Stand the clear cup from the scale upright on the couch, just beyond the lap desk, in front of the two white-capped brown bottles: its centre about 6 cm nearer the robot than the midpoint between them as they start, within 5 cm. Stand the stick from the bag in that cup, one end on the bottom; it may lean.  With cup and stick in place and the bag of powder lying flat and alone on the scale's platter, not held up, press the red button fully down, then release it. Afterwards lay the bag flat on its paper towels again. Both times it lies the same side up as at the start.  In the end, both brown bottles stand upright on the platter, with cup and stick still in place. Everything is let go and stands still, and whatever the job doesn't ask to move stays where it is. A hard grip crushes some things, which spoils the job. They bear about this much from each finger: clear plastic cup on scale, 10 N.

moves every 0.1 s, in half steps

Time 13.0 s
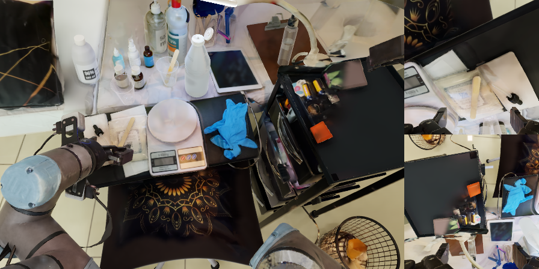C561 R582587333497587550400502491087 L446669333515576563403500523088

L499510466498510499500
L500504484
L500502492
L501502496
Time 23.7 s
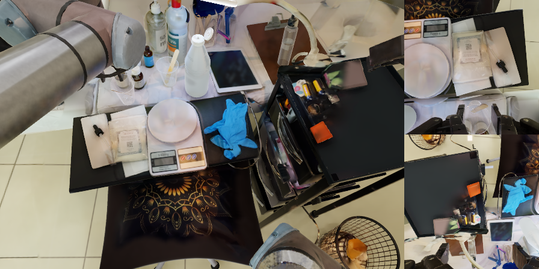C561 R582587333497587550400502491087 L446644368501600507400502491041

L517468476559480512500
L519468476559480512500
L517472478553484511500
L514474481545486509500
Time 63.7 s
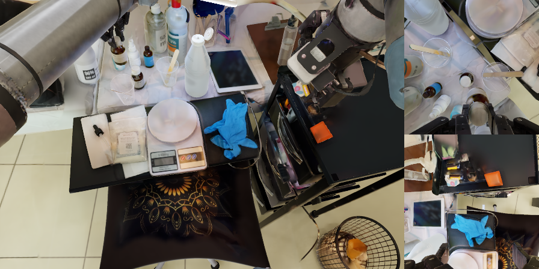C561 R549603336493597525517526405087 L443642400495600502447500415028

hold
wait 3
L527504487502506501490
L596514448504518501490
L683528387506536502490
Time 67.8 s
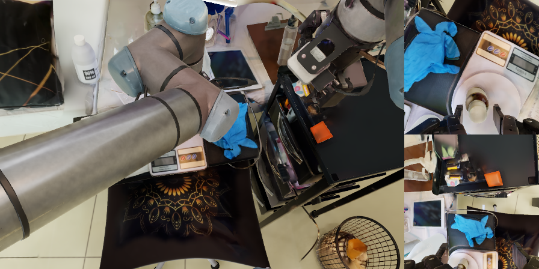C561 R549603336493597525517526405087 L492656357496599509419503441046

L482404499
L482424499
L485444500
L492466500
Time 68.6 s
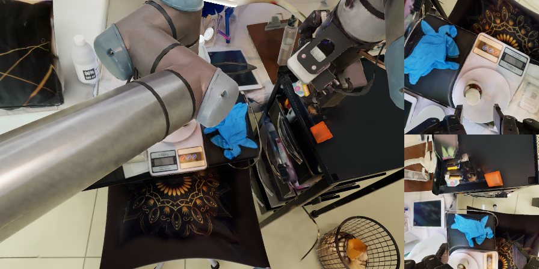C561 R549603336493597525517526405087 L489646357497599510419503441046

L499494502
L500498500
hold
hold
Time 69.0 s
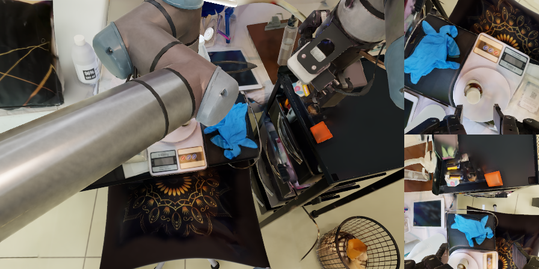C561 R549603336493597525517526405087 L489645357497599510419503441046

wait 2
L499504504500502500500
L493510517502508501500
L483516539504516499500
L470526562507526498500
L455534587511536499500
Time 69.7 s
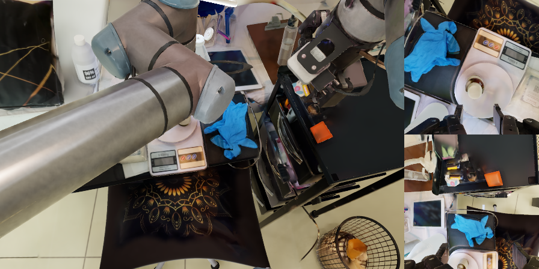C561 R549603336493597525517526405087 L488647361498599512416505446046

L441540608515544498500
L426546625518552501500
L412548635522558502500
L398552642524560505500
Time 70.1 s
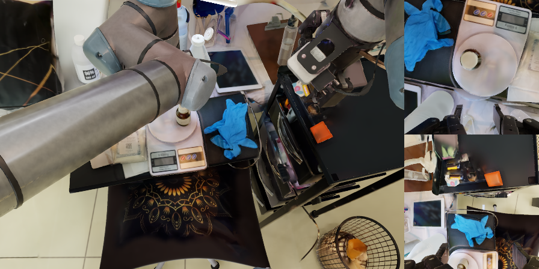C561 R549603336493597525517526405087 L480652375501598519407508465046

L386552641525562507500
L379550636526560511500
L375548627525558513500
L379544614525552515500
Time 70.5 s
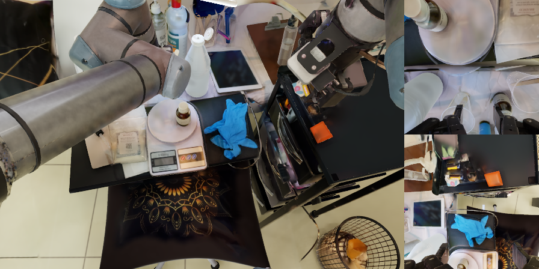C561 R549603336493597525517526405087 L466658391504596529401507491046

L388538595523546515500
L406532577519538514500
L429524555514528510500
L453518535509518507500
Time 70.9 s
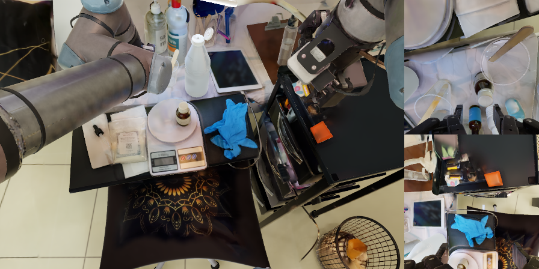C561 R549603336493597525517526405087 L454662401504593536400502508046

L472512519505510504500
L487506511
L493504504
L498504501
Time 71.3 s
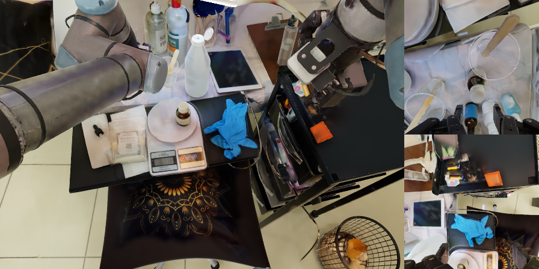C561 R549603336493597525517526405087 L452662403504593538401500511046

L498504501
L500504500
hold
hold
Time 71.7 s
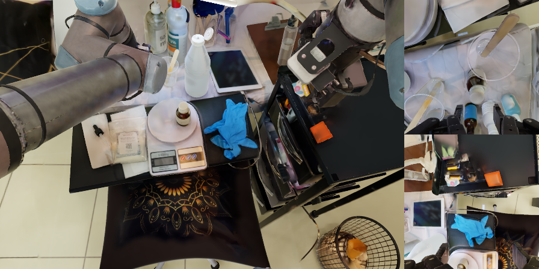C561 R549603336493597525517526405087 L451663403504593538401500511046

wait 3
L500510500
L500520500
L500530500
L500536500
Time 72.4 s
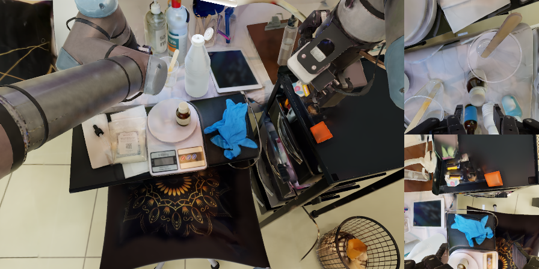C561 R549603336493597525517526405087 L451665403504593537401500511046

L500540500
L500542500
L500542500
L500542500
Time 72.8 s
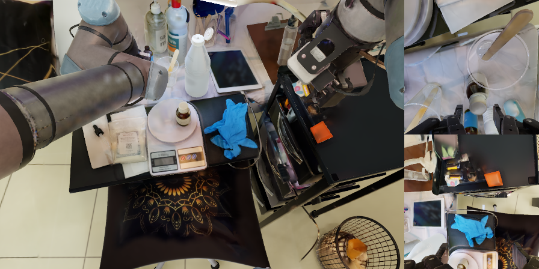C561 R549603336493597525517526405087 L451669403504593538401500511046

L500532500
L500522500
L499514498500500500474
L499508498500500500474
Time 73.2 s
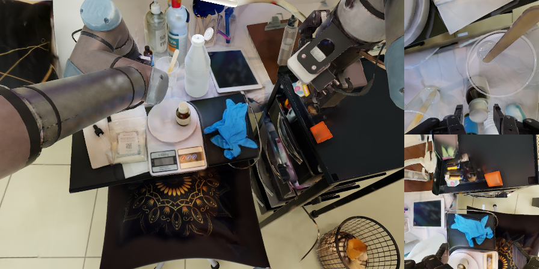C561 R549603336493597525517526405087 L451673403504593538401500511046

L499504498500500500474
hold
L500498500500500500488
L500498500499500502491
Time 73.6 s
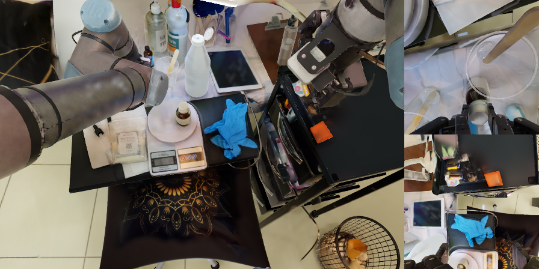C561 R549603336493597525517526405087 L451673403504593538401500511029

L500474500498500501491
L499448502498500501491
L502406499
L508366502
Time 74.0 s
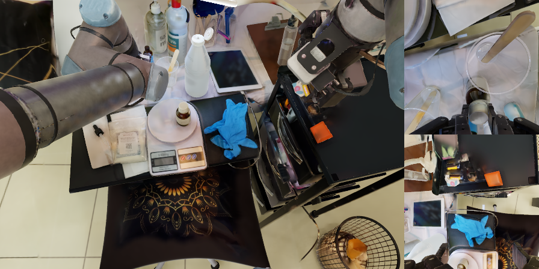C561 R549603336493597525517526405087 L451669403504593536401500511029

L519348485
L529338471
L534356462
L535374458
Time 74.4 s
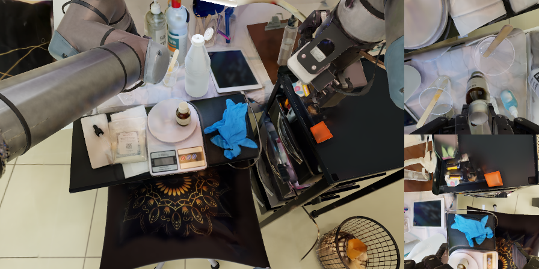C561 R549603336493597525517526405087 L454652400504593536401500511029

L526410468
L518440480
L511464489
L505478495
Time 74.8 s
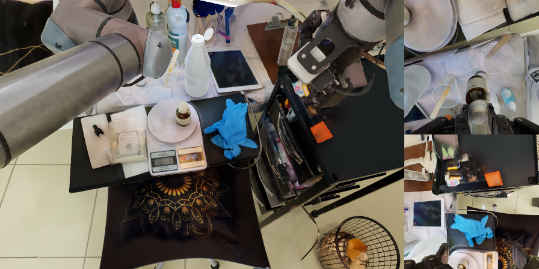C561 R549603336493597525517526405087 L456644396504593536401500511029

L504486499
L502488501
L501490502
L501494502
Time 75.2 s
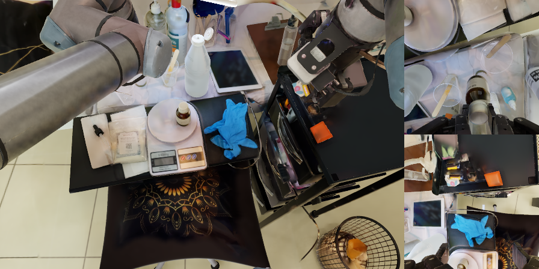C561 R549603336493597525517526405087 L457643396504593536401500511029

hold
hold
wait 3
L507504490
L530512461502494501490
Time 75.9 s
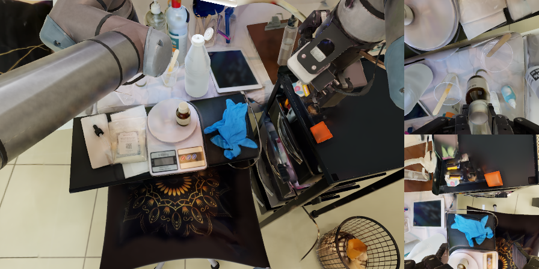C561 R549603336493597525517526405087 L457642396504593537401500511029

L558524419502488501490
L581536373502480501490
L596546336504474501490
L596552311506470500490
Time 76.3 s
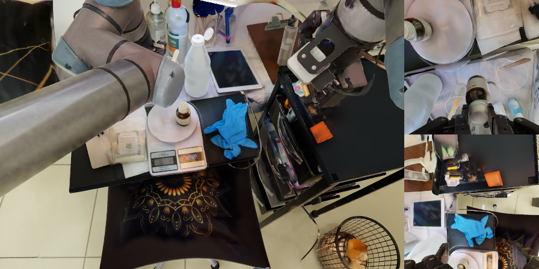C561 R549603336493597525517526405087 L466646383501593538400500504029

L583554307508470500490
L564550323511474499490
L543540360508480500490
L524528405506486500490
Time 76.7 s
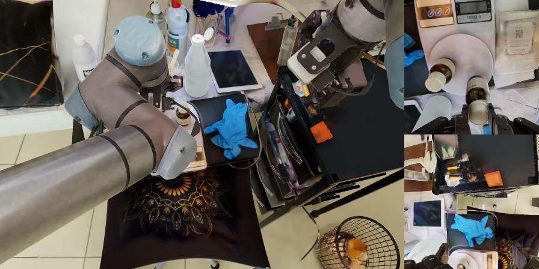C561 R549603336493597525517526405087 L475651363497591541400500493029

L512518443504492499490
L504510470
L502506486
L500504494
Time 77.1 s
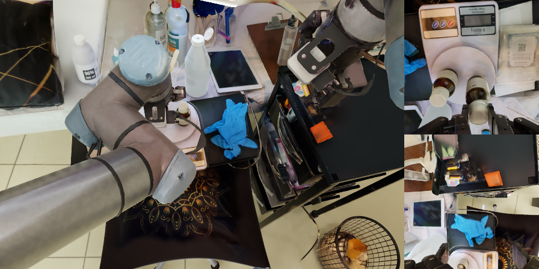C561 R549603336493597525517526405087 L476653358496590542400500490029

L499502496
hold
hold
hold
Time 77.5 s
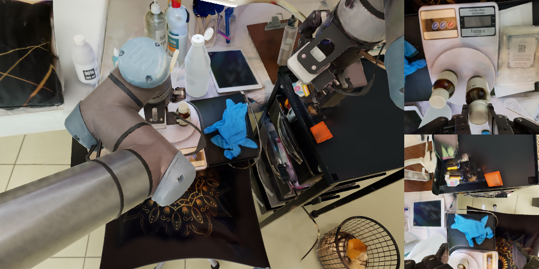C561 R549603336493597525517526405087 L476653357496590543401500490029

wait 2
L499510502
L499520502
L499526502
L500530500
L500528500
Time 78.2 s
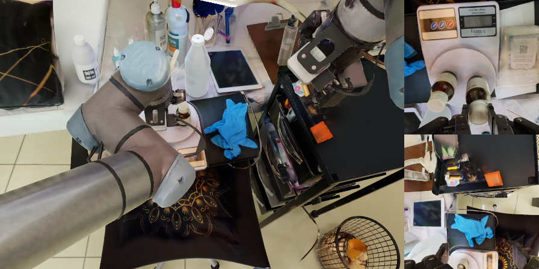C561 R549603336493597525517526405087 L476655357496590543401500490029

L500526500
L500518500
L500512500
L500508500500500500517
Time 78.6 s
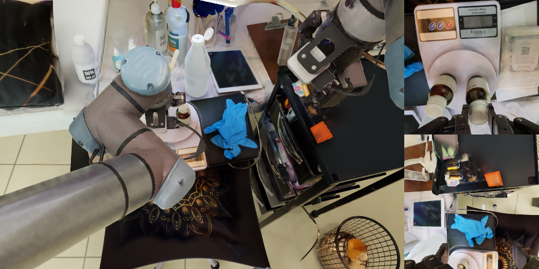C561 R549603336493597525517526405087 L476657357496590543401500490029

L500506500500500500517
L500504500500500500517
L500504500499500502517
L498474499499500502509
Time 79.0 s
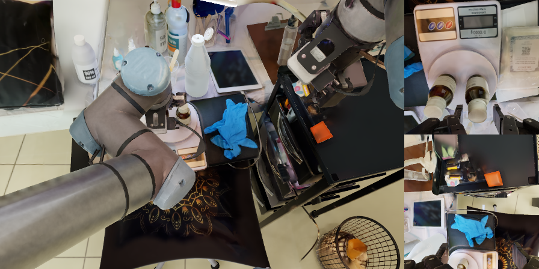C561 R549603336493597525517526405087 L476658357496590543401500490046

L498444499
L479404492500500500516
L461370483501500498516
L437354472501500498532
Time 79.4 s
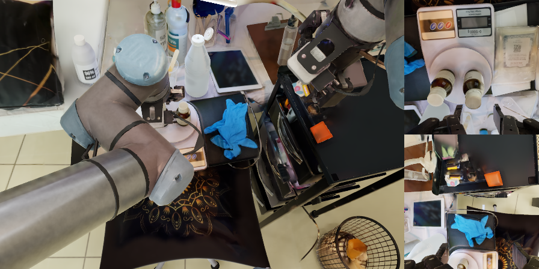C561 R549603336493597525517526405087 L474649356495590542401500490053

L420344465501500498532
L433378471500500500528
L439396473500500500526
L447410475500500500513
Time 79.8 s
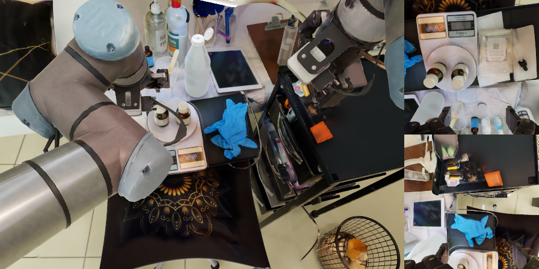C561 R549603336493597525517526405087 L466634353495591542401500490082

L462434481500500500509
L474454489
L485472494
L493484496
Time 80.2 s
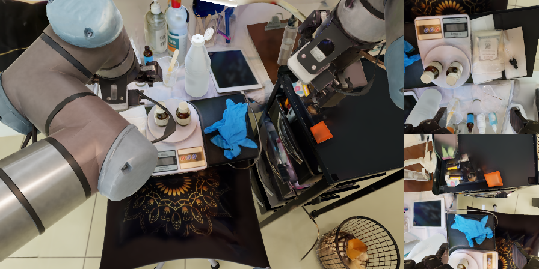C561 R549603336493597525517526405087 L462628351495591542401499490088

L496488499
L498492499
L500494500
L500496500
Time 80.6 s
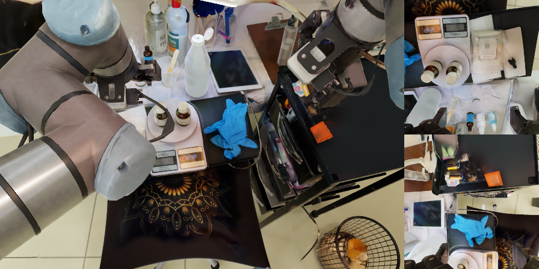C561 R549603336493597525517526405087 L461627351495591542401500490088

hold
hold
hold
hold
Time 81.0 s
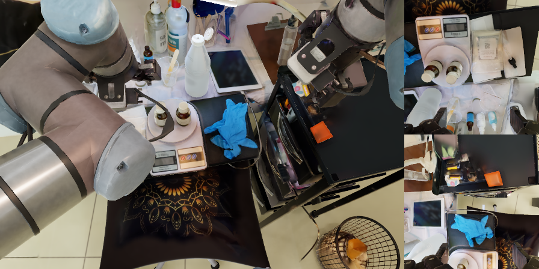C561 R549603336493597525517526405087 L461627351495590542401500490088

hold
hold
hold
hold
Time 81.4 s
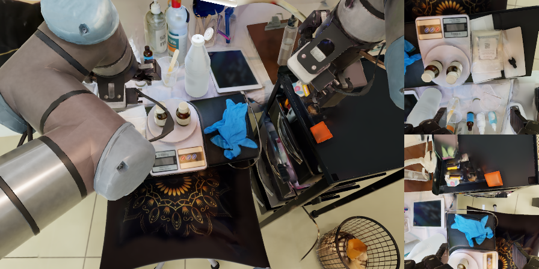C561 R549603336493597525517526405087 L461627351495590542401500490088

hold
hold
hold
hold
